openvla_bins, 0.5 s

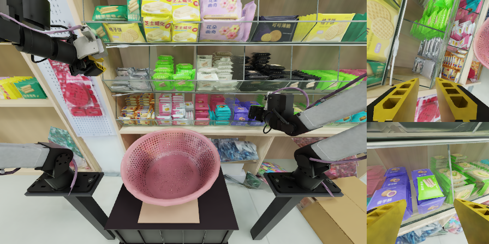R 393 -50 632, 29 -28 91, 95 16 -26, 85. L -294 -206 459, 38 -10 92, 30 96 -2, 29. Camera 428, 0 -83 -55

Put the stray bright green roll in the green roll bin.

132 125 138 132 111 120 203 128 128 128 128 128 128 77
